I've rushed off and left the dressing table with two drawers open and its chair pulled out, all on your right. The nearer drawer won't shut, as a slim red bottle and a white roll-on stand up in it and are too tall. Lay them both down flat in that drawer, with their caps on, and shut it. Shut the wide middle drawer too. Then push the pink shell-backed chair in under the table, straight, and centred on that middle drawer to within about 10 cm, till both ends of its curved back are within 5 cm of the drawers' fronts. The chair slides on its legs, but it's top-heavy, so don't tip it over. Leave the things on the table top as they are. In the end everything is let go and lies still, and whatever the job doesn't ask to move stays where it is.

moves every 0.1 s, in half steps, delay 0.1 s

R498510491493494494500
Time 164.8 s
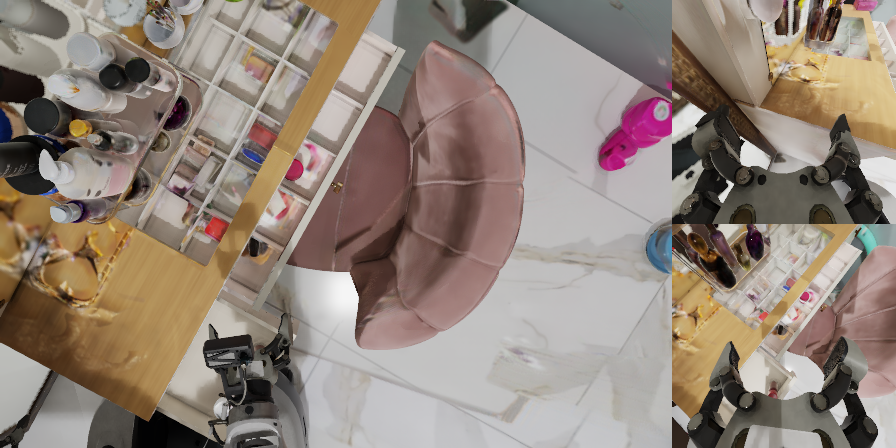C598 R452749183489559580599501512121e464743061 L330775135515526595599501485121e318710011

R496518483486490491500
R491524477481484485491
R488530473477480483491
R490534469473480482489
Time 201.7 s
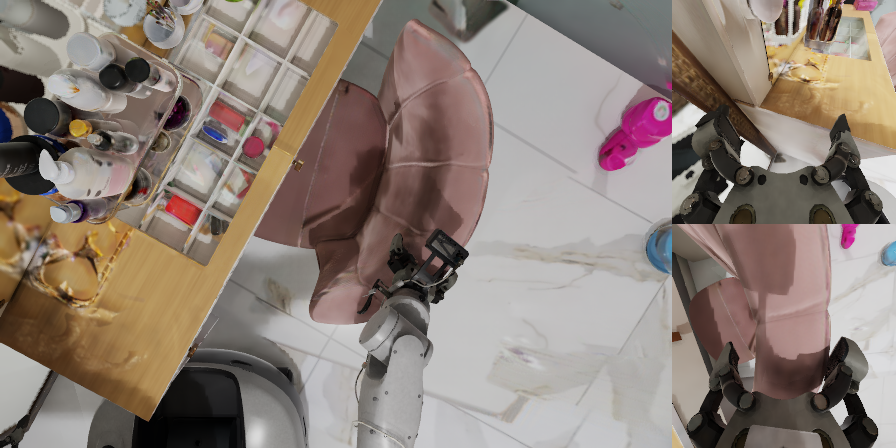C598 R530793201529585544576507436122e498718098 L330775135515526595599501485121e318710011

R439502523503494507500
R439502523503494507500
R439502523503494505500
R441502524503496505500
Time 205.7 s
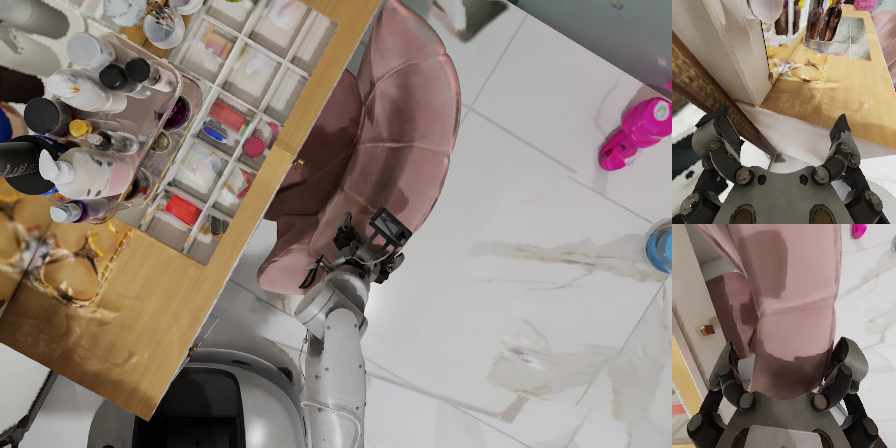C598 R506793211532585543573507432122e487722106 L330775135515526595599501485121e318710011

R445500517501496506500
R446498515503496505500e474512505
R444498512503496505500e475516503
R444498514503496507500
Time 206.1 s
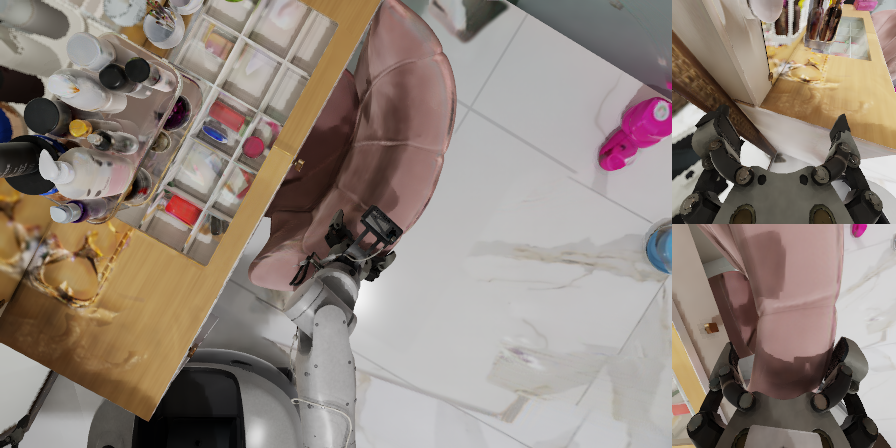C598 R502793211533585542572507431122e484722107 L330775135515526595599501485121e318710011

R443498516503496507500
R466496507503494507500
R488492497503494507500
R502472490501496504500
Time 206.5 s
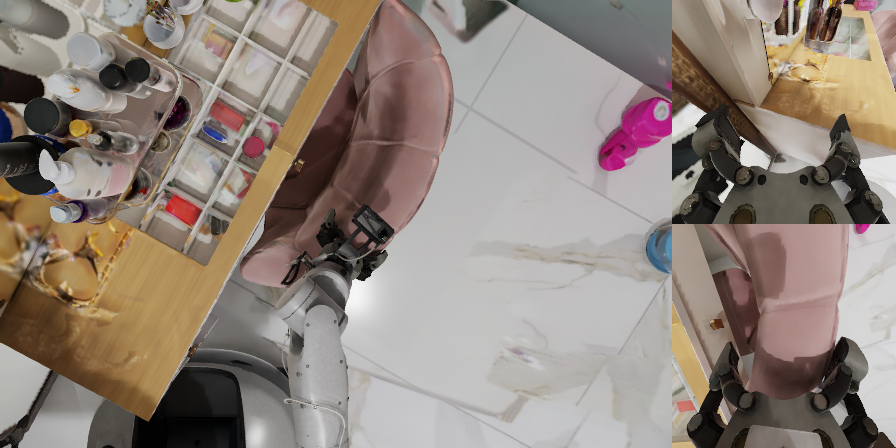C598 R498793212531585543572509431122e483723107 L330775135515526595599501485121e318710011

R513456487
R516430483
R511416478e537492473
R523414472e540490466
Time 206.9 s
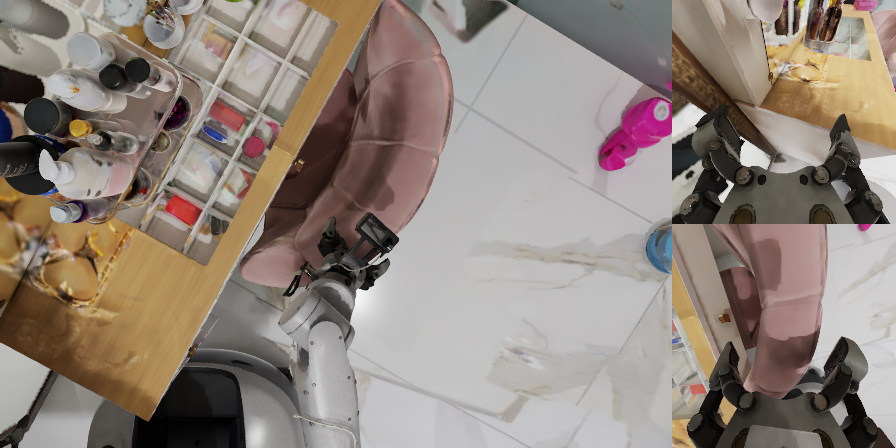C598 R499783209529586543573510432122e490722103 L330775135515526595599501485121e318710011

R534426465
R541446464
R535460473
R518482483
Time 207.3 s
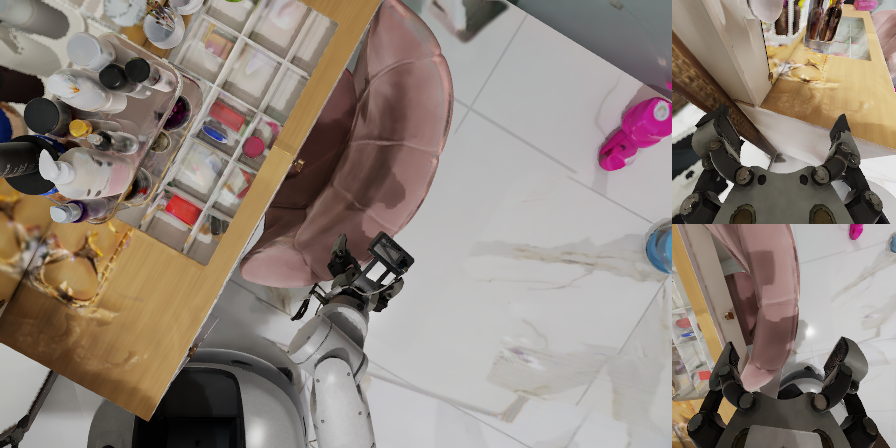C598 R504770203529585544573510432122e497719097 L330775135515526595599501485121e318710011

R508494493e500506492
Re493510496
R496502499
hold
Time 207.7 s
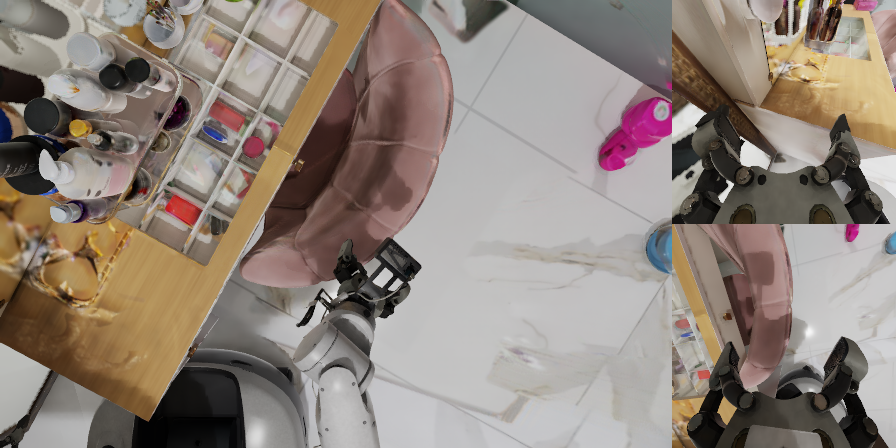C598 R506768201529585543573510432122e499719096 L330775135515526595599501485121e318710011

hold
hold
hold
hold
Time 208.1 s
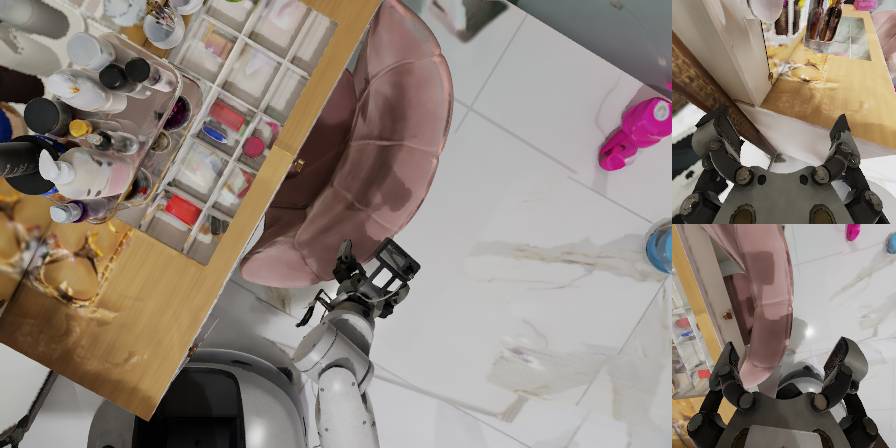C598 R506768201529585543573510432122e498719096 L330775135515526595599501485121e318710011

hold
hold
hold
hold
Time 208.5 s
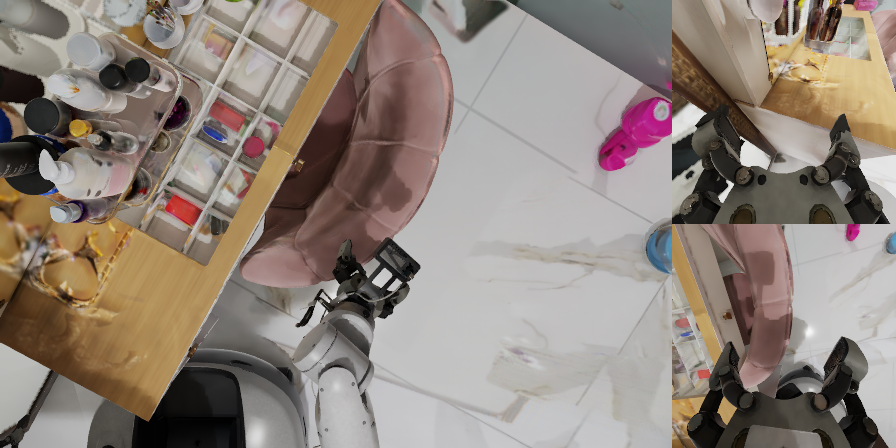C598 R506768201529585543573510432122e498719096 L330775135515526595599501485121e318710011

hold
hold
hold
hold
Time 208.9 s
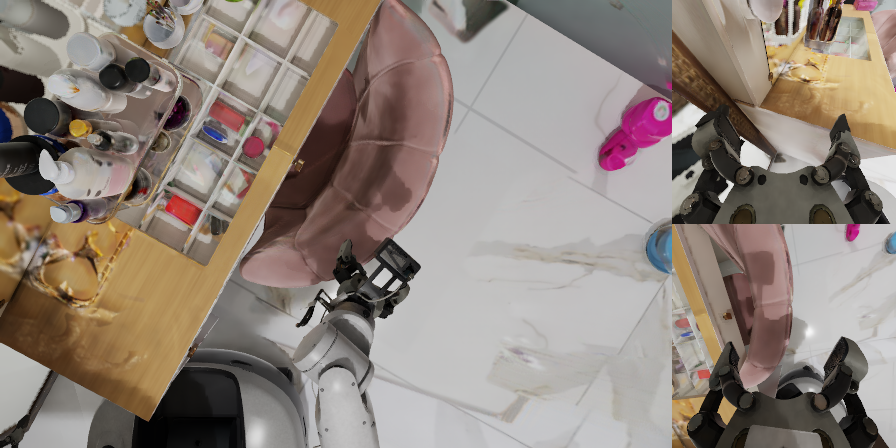C598 R506768201529585543573510432122e498719096 L330775135515526595599501485121e318710011

done
